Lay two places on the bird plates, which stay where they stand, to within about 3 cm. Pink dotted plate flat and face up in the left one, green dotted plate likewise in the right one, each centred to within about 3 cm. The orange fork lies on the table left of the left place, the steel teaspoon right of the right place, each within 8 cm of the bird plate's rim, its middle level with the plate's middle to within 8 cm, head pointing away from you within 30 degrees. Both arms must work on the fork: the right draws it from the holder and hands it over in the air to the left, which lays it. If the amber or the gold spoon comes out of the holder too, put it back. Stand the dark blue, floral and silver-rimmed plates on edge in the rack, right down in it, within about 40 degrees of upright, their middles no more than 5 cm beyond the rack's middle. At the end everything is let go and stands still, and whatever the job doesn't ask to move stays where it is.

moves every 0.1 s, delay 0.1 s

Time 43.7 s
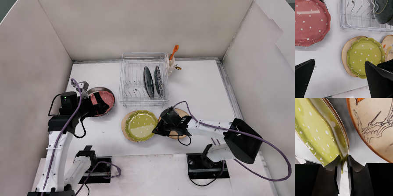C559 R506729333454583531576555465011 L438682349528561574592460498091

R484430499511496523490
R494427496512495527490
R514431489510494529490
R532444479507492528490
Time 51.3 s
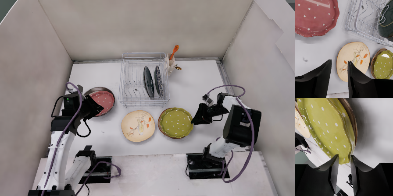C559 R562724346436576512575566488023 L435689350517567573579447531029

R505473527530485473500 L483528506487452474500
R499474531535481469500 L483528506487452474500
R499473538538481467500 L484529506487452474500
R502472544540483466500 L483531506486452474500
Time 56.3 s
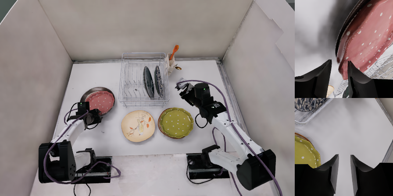C559 R551692374474557578566452557023 L423728359493586550475450583029

L503497507503502499500
L503497507503502499500
L502497506502501499500
L502498504
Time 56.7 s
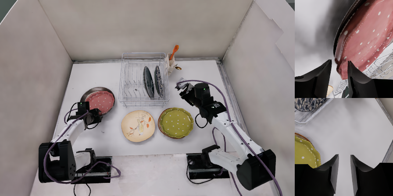C559 R551692374474557578566452557023 L423728360493586551475449582029

L501498502
L501498502
L501498502
L500498502
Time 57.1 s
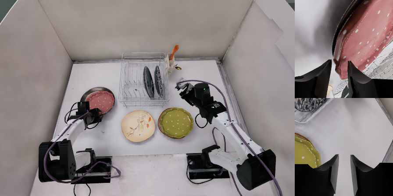C559 R551692374474557578566452557023 L424728361494585552475449582029

L500498501
L500498502
L500498501
L500498501
L499498501
L500498501
L500498501501500500472
L500498501501501500472
L499498501501500500482
L501498502501501500490
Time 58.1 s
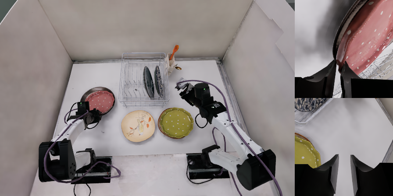C559 R551692374474557578566452557023 L423728361494586551475449582011

L501498502501501500490
L501498502501501500490
L501498502
L501498502
L501498502
L501498502
L501498502
L501498502
L500498502
L501498502
L501498501
hold
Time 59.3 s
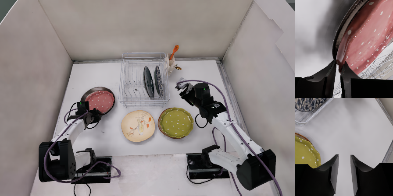C559 R551692374474557578566452557023 L423728361494586551475449582011

hold
L501491503502500500490
L500483505504500500490
L501466509508501500490
L502450513513501500490
L504436515518503499490
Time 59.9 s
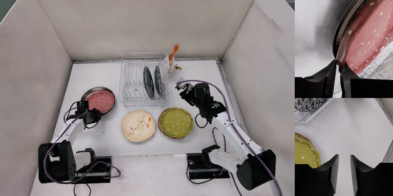C559 R551692374474557578566452557023 L423725360495586551476450583011

L506427517521505498490
L514430496521513495490
L521436475518520493490
L527440454518527492490
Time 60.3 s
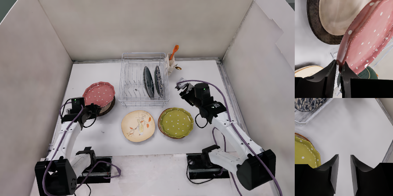C559 R551692374474557578566452557023 L426708361501577564482437576011

L530441443518532492490
L534448443519536493490
L539454444520540494490
L544470450519543496490
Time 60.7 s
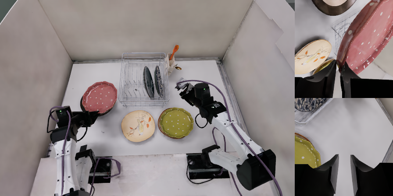C559 R551692374474557578566452557023 L431693345520566573497426568011

L547481453518545498490
L546496465515544503490
L543505475514542506490
L541516489510539509490
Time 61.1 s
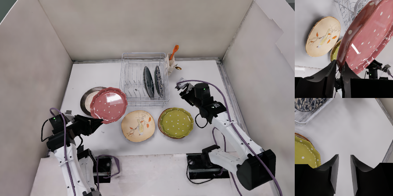C559 R551692374474557578566452557023 L439691333542560569523420556011

L540527498505536509490
L537541508498531511490
L530551518495526515490
L525551523494520516490
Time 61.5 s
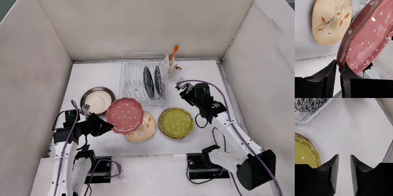C559 R551692374474557578566452557023 L453698330559565547553424538011

L522547524495518515490
L517534516496512509490
L514523508497508504490
L510507506500503499490
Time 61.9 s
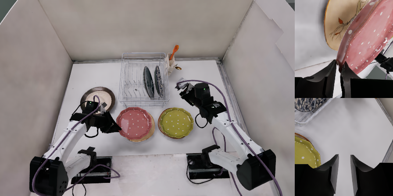C559 R551692374474557578566452557023 L459715333554580525572440534011

L509499505501501497490
L507497503501500496490
L506497502501500496490
L506497501500500496490
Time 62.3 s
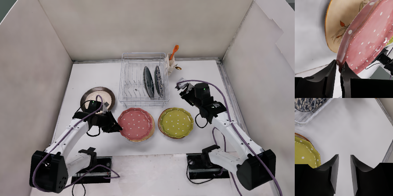C559 R551692374474557578566452557023 L459716334554581524574441532011

L507497501500500496490
L506497501500500496490
L506497500499500497490
L504498499498499497490
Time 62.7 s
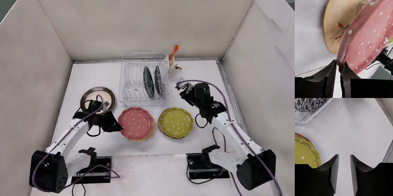C559 R551692374474557578566452557023 L460716335554580525574440531011

L504498497498499497490
L503498497498500497490
L503499497
L502499498
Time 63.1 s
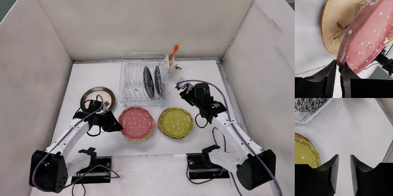C559 R551692374474557578566452557023 L461716335555580525573440532011

hold
hold
hold
L499502499
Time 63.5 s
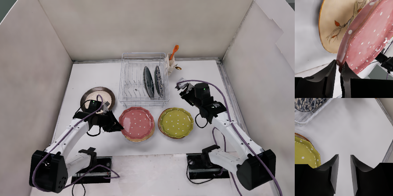C559 R551692374474557578566452557023 L461715334557579524572439532011

L499502499
L499502499
L499502499
L499502499
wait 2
L500503503501499500490
L501504507502498500490
L503510509503498500490
L504516511502497499490
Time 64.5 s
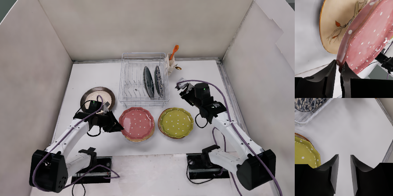C559 R551692374474557578566452557023 L461716334557579524572438532011

L505521511502497500490
L505524510501497500490
L505521509
L505519509502498500490
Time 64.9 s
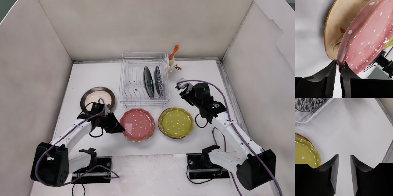C559 R551691374474557578566452557023 L462724335557579524571439535011

L503514507501498501490
L502511504500499502490
L501506503
L500503503
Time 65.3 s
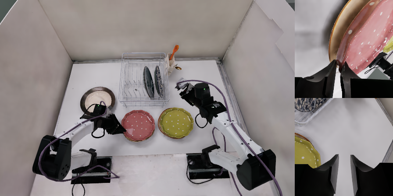C559 R551691374474557578566452557023 L463728336557579523570439536011

L499502503
L499502502
L499502502
L499502502
L499502502
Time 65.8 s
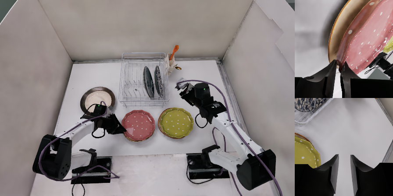C559 R551691374474557578566452557023 L464728336557579523570439536011

L498502502
L498502502
L498502502
L499501501
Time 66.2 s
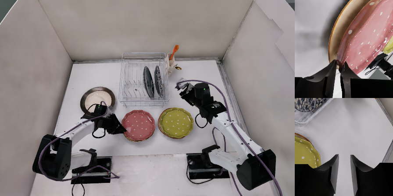C559 R551691374474557578566452557023 L463729336556579523571439536011

hold
hold
hold
R500500500500500500518 L500500500500500500514
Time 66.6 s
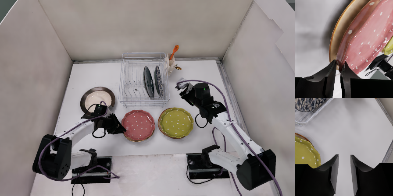C559 R551691374474557578566452557023 L463729336555580524571440536011

R500500500500500500518 L500500500500500499512
R500500500500500500513 L500500500500500499511
L499501497
L499501496
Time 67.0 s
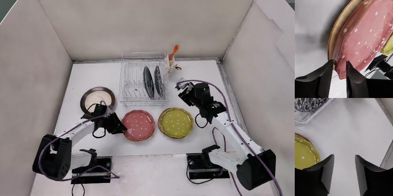C559 R551691374474557578566452557040 L464729337556579525571439535023

L499501496
L499502496
R496494501502500498500 L496497493497502501500
R491488502504501496500 L493492489497503501500
R470486500507498492500 L486482486497503501500
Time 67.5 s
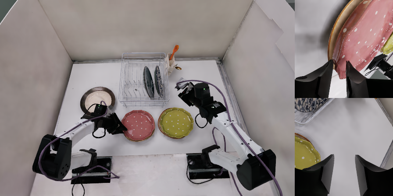C559 R550691374473556578566451557040 L464729336556579524571439535023

R454488498509495489500 L480472487499503501500
R441499495509492487500 L473462502507500504500
R437506496510492486500 L467459513513497507500
R437509498512493486500 L460455529522493511500
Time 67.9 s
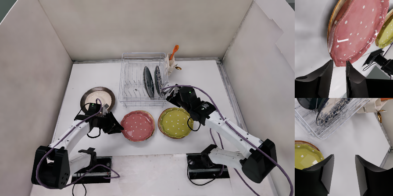C559 R532689371468554578552442562040 L459720336558577528569436533023

R435508499513492486500 L455452542529489514500
R435508499513492487500 L451447545533487516500
R435509499513491487500 L448445544534485519500
R434512498513491487500 L445441539534483520500
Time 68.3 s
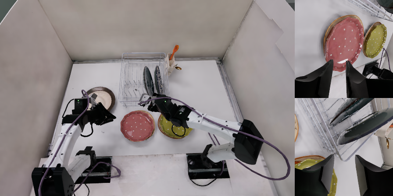C559 R509696367465554576533431564040 L449703347550567555570431521023

R434515496513490486500 L442436536534482522500
R435517495512490485500 L441432528533480523500
R435517495512489485500 L439428522532479524500
R436518495512489484500 L440425513531477524500
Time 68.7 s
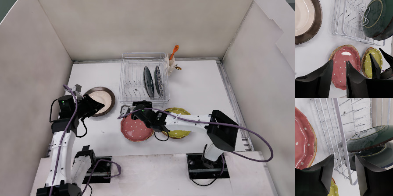C559 R486704363462553575513422561040 L435685355532550581576436510023

R436520494511488483500 L441423506531476524500
R437522493511488482500 L443421496530475525500
R437523492510487481500 L445420489529474525500
R438524492510487481500 L448417481528472526500
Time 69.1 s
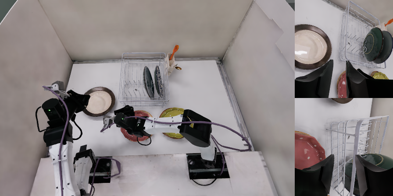C559 R463712360458552574493417555040 L422663355508525596586449506023

R439525492510487480500 L451418475527471525500
R446525492509489481500 L458418466526471525500
R452524492508490482500 L462418458526471524500
R470522494506494486500 L470424458524474522500
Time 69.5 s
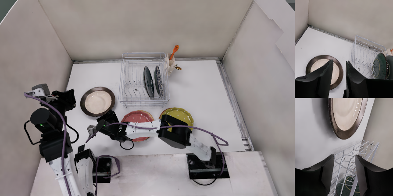C559 R440719356453552572476415546040 L413641347486498599593465512023

R484519497505496489500 L476431459522476520500
R499513500503499491500 L478453470515480514500
R505508503503501493500 L477471479509482508500
R506504503502501494500 L478484487505485504500
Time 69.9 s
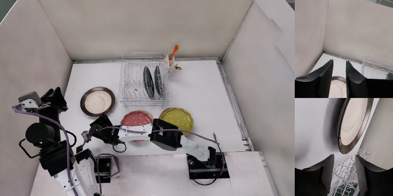C559 R432724354453553571468415542040 L409624337474475593595478521023

R506503503502501495500 L486490492503490502500
R507504503502501495500 L494491494502494501500
R507505503502501495500 L494492495502495501500
R506505502502502496500 L492492494502494501500
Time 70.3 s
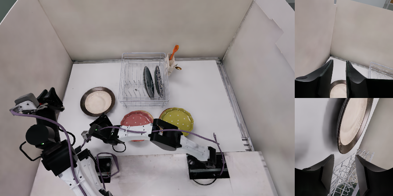C559 R432723354453553571467415541040 L407623336469473591594479526023

R505505502501501497500 L489492493502492501500
R504504501 L492492494502493501500
R502502501 L497493497502497501500
L497496498
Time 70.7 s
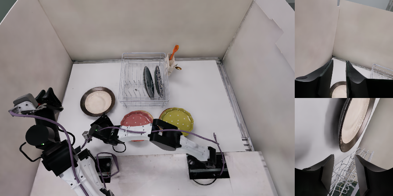C559 R433724355455553572464416540040 L406621335466471590594480529023

L494500498500496500500
L495501499500497500500
hold
hold
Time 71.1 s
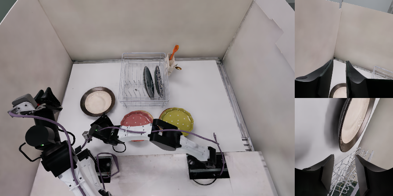C559 R433724355455553572464416540040 L405621334463470588593480532023

L501501502
L501501502
L501501501
L501501502
L501501502
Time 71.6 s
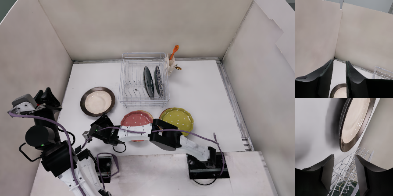C559 R433725355456553572464416540040 L404620334463470588593480532023

L502502502
R499498500 L501502501
R499498500 L500502501
R499498500 L498502501
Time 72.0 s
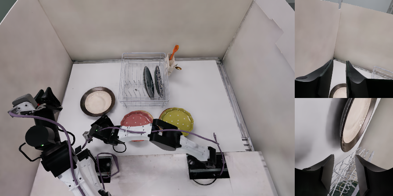C559 R434725355456554572464416540040 L405620334464470588593480531023

R499498499 L498502500
R495496501500500502500 L498502501
R492495503500501504500 L500502501
R489501507500501505500 L501502501
R485507510500501505500 L500502501
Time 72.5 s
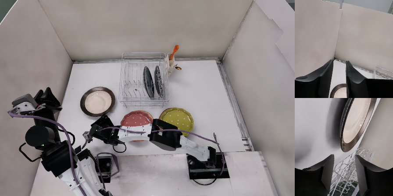C559 R433725355456553572464416540040 L405620334464470588593481532023

R483513515500502506500 L499502501
R484518519499503505500 L500502501
R485517524500504505500
R484512526500504506500 L499502500
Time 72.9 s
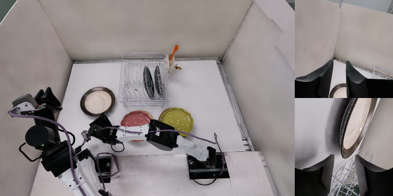C559 R430729358455552573467415540040 L405620334464470588593481531023

R484507525500504506500 L499501500
R485505522500503506500
R490507516500502504500
R495511511
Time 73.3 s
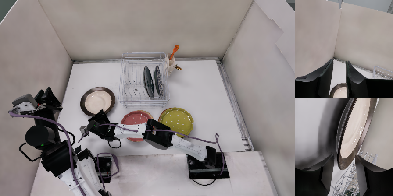C559 R426731365455549575473413540040 L405621334464470588593480531023

R498510506
R496506504
R495502503
R495500503
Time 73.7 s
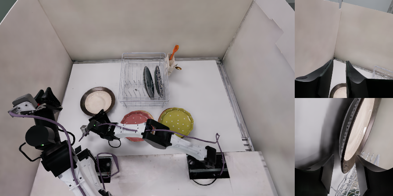C559 R426734366456549575472413541040 L405621334464470588593480531023

R495500503
R495500503
R496501503
R497502502
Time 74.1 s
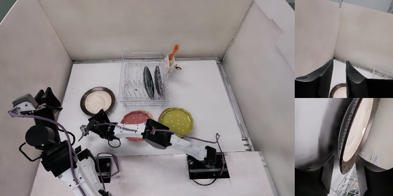C559 R425734366456548576473413541040 L405621334464470588593480531023

R499502502
hold
hold
hold
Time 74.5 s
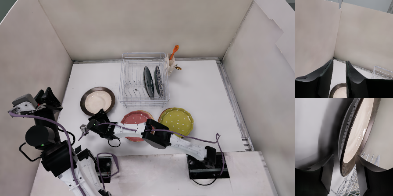C559 R425734367456549575474413541040 L405621334464470588593480531023

hold
hold
R500499499499501500460
R500499499499501500460
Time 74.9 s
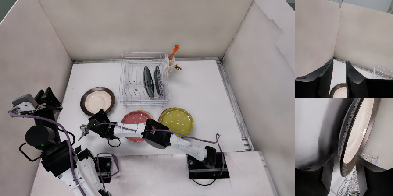C559 R425734367455549575474413541034 L405621334464470588593480531023

R500499499500501500474
R500495500
R500493500
R500494500
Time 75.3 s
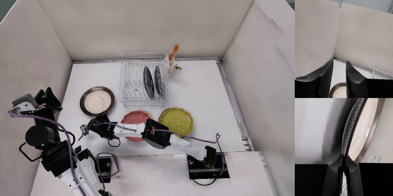C559 R425736367456550574474413543004 L405621334464470588593480531023

R500487502503501501497
R500480503503502502497
R499462505505503506497
R498444506506503509497
R496428505505504513497
R495411505505504517497
R493399497498504524497
